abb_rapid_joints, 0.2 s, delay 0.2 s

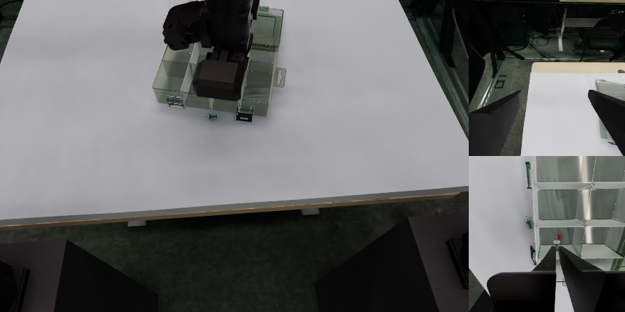R joints 46 127 107 -71 0 -30, 294 -2 58, 0 -1 -100, 97 -23 0, 3. L joints 1 70 75 -43 0 0, 357 315 289, 78 1 -62, 1 -100 0, 86. Camera -67 17 454, 49 -3 -87, -7 -100 0
T_ROB_R: MoveAbsJ [46.5,126.7,107.4,-71.2,0.3,-29.9], vmax, fine, tool0;
T_ROB_R: g_MoveTo 3.4;
T_ROB_L: MoveAbsJ [1.0,70.1,74.8,-43.2,0.5,0.5], vmax, fine, tool0;
T_ROB_L: g_MoveTo 86.0;

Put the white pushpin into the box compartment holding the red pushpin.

T_ROB_R: MoveAbsJ [46.5,127.5,102.9,-65.7,0.3,-29.9], vmax, fine, tool0;
T_ROB_R: g_MoveTo 0.0;
